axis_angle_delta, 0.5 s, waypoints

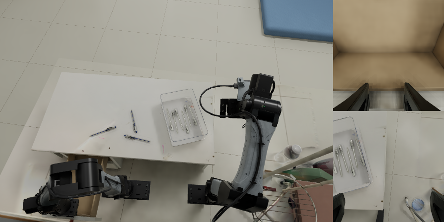R 278 -229 577, 48 1 -88, 4 -100 1, 98. L -108 426 245, -23 1 -97, -1 -100 0, 41. Camera -104 16 1258, 46 2 -89, 6 -100 1

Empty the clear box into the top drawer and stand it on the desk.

right position: 0.0 0.0 0.0
left position: 2.0 -0.3 4.6; rotation: -0.08 -0.98 -0.16 4.3; gripper: 4.1
